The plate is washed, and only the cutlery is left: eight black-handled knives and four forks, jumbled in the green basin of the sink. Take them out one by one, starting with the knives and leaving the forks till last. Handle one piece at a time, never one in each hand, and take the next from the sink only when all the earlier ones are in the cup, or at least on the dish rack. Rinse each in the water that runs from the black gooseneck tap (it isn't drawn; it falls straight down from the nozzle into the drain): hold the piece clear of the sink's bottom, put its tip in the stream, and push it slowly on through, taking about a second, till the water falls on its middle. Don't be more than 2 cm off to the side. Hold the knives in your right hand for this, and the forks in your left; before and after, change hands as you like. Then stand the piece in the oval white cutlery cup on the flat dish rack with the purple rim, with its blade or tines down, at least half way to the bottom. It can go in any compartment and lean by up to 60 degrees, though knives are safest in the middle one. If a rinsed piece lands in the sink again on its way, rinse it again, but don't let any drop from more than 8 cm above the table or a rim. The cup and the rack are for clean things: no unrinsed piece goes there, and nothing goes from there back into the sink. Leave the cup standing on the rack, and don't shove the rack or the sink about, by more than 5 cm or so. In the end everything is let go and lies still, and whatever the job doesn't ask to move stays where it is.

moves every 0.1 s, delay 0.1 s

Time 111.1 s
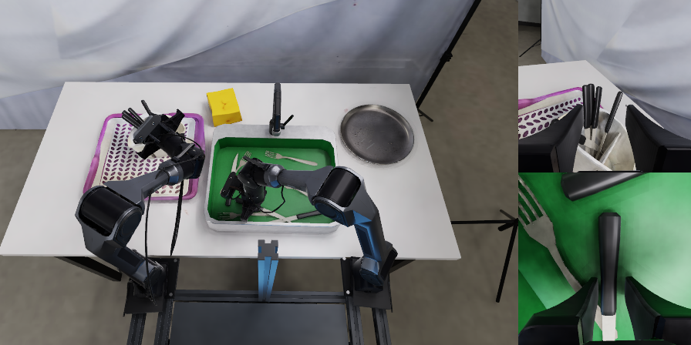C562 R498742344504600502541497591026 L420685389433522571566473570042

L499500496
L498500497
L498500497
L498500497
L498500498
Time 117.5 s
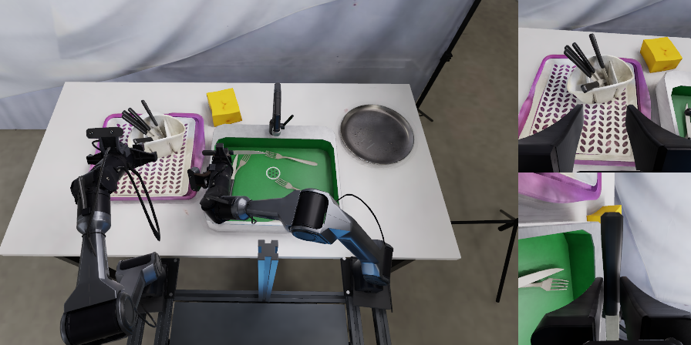C562 R476710377503536593502407536015 L417681364497560580600500504042

R521498499
R524496500 L505502501501501499500
R525497501 L511504503502502498500
R525498502 L519506505503502496500
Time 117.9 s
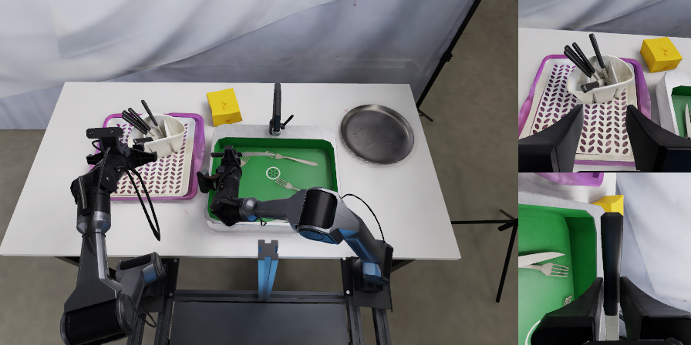C562 R483710376503535594501406535015 L417681364497560580600500503042

R525499501 L526508506504503494500
R525499501 L529510506505503493500
R525498501 L529509505505503492500
R525498501 L529509505505503492500
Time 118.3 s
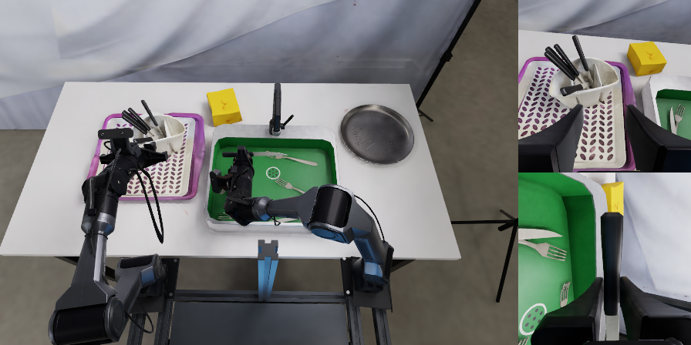C562 R492710376503535594501406535015 L425683366504557582600494500042

R525499501 L529508504505503492500
R526500501 L530508503505504492500
R526500501 L530508503505504492500
R526500500 L530508502505504492500
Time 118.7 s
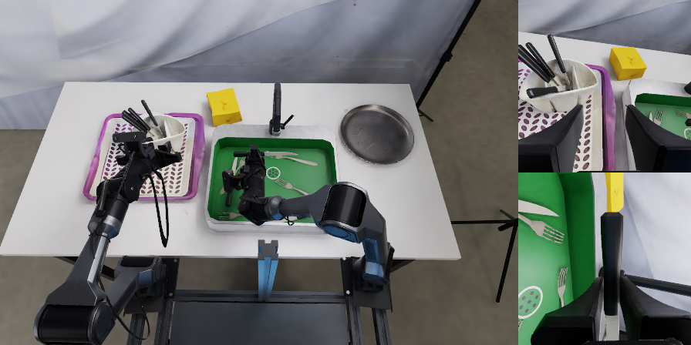C562 R501710376503535594501406535015 L436685368513551585599484494042

R526500500 L531508501505504491500
R529500498495502503490 L530508500505504491500
R532501496491503505490 L530507499505505491500
R528501492485504508490 L531506498504505491500
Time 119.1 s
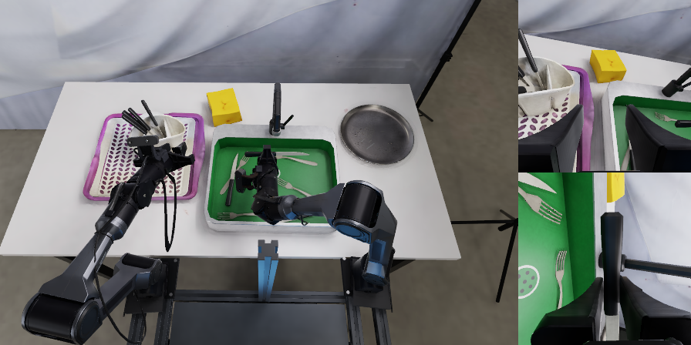C562 R509709376503536593503407536015 L445687368521545587596476489042

R524504488480506510490 L531506497504505491500
R517504486478505511490 L530506496503505490500
R511504485477504512490 L530506495503505489500
R505502486477502515490 L530505494503505488500
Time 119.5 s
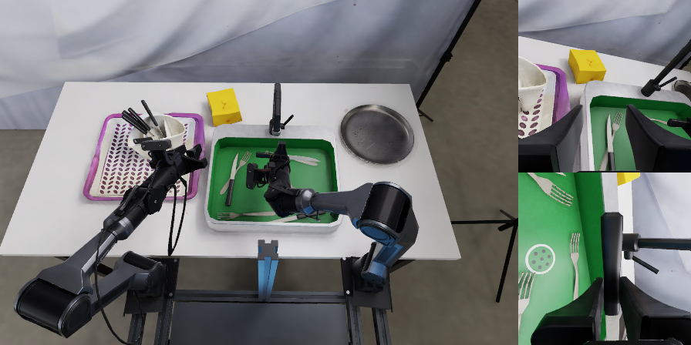C562 R517709372504554584514416553015 L456688368531539587593467482042

R499499487478501516490 L530505493503506489500
R495496488480500518490 L530505492503507489500
R492494488481499519490 L530504491502507489500
R489492488483498521490 L531504490502507489500
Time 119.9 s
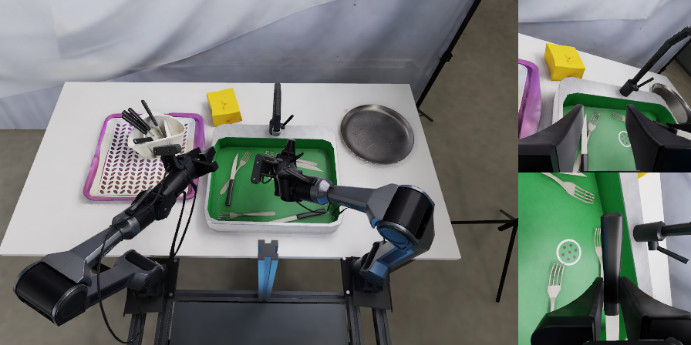C562 R519710368499573569527434570015 L465689366540533586587456476042

R486490489484497523490 L530503489501507489500
R485488490486497524490 L529503488501507489500
R484486492488498524490 L529503488500507488500
R484484494491499524490 L529503487500507489500
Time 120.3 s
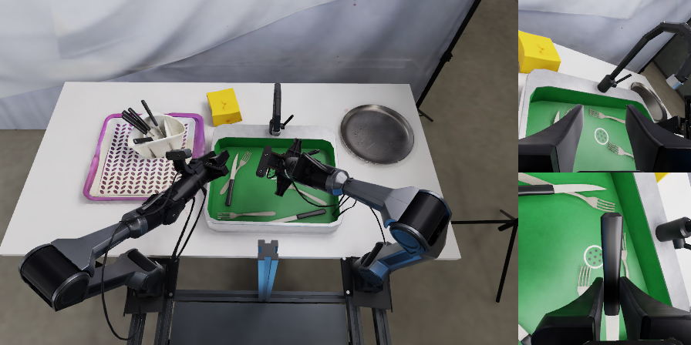C562 R518710363483583553538456581015 L475690364550526583578446470042

R484482495493499524490 L530503486500507489500
R486482497494501524490 L529503487500507489500
R488484497495502524490 L528503488499507488500
R489484499496504524490 L528502490498506488500
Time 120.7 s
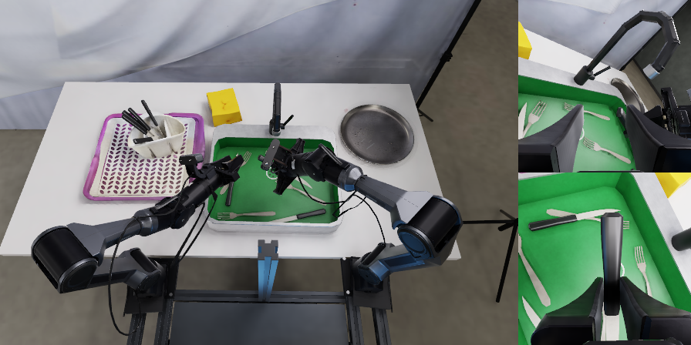C562 R514707360464583542546476586015 L486691360559520578569437464042

R490483501497505523490 L529502490498506489500
R493485504499504516490 L529501495499506491500
R496488506502503510490 L529498502500505491500
R499491507503503505490 L526496508501503494500
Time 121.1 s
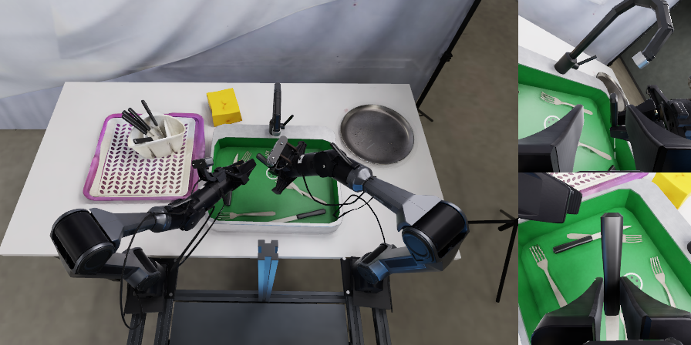C562 R510704358449578537551492586015 L496693359566516574558427464042

R501492507503503504490 L522496509502502496500
R500492507503503504490 L517497509502502498500
R500492507503502503490 L511497505
R500494506503502502490 L509497504
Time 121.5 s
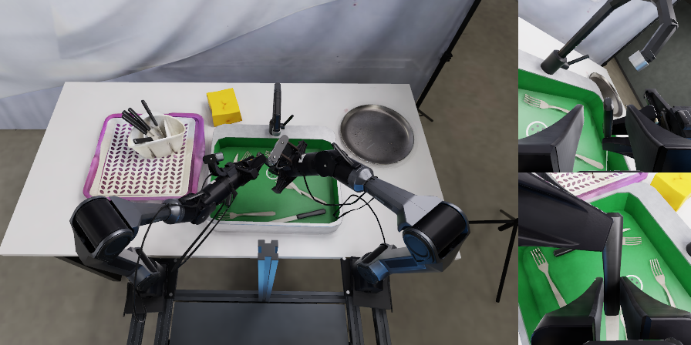C562 R510704358448577538552493585015 L501693363567515573556426463042

R500496504 L508497504
R500498502 L508497505
L508497505
L507498505
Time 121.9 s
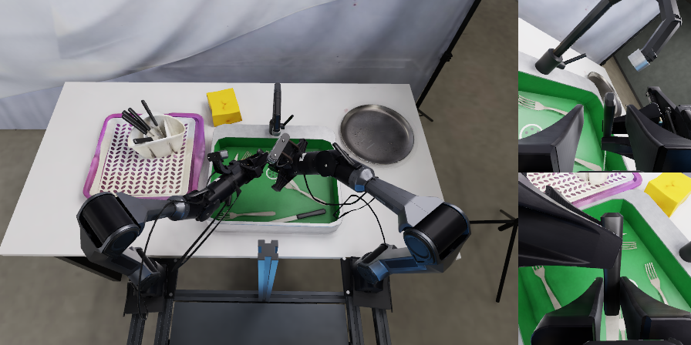C562 R510702360448575541553491584015 L504694364568514572556426462042

L506498505
L505497504
L503496502
L501496500
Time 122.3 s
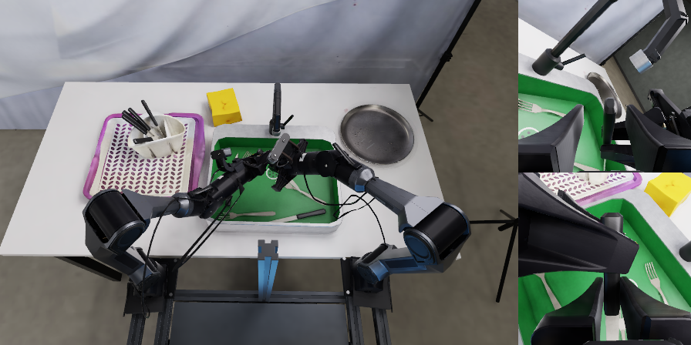C562 R510703360448575541553491584015 L506694366568514572556426462042

L500497500
L500497500
L500497500
L500498500
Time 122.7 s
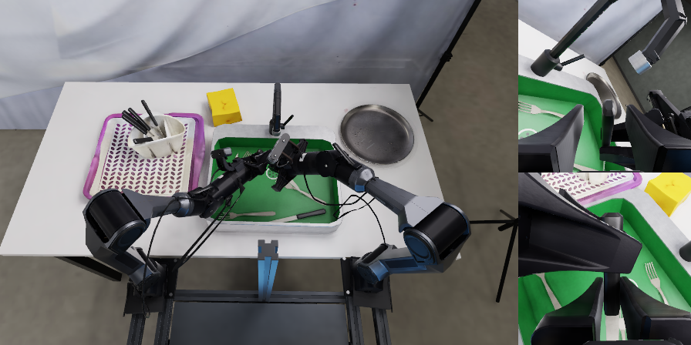C562 R510703360448575541553491584015 L506694366568514572555426462042

hold
hold
hold
hold
